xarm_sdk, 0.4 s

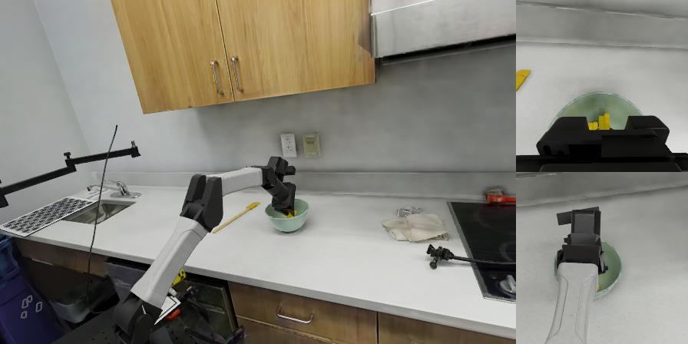R 604 182 56, 62 24 -75, 46 -88 10, 18. Camera 33 -554 558, 50 80 -32, 81 -57 -16
arm.set_servo_cartesian([604.4, 181.5, 56.2, 172.4, -41.3, 32.8])
arm.set_gripper_position(207)

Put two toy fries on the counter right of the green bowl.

arm.set_servo_cartesian([617.9, 115.9, 169.9, 168.8, -51.8, 27.1])
arm.set_gripper_position(0)
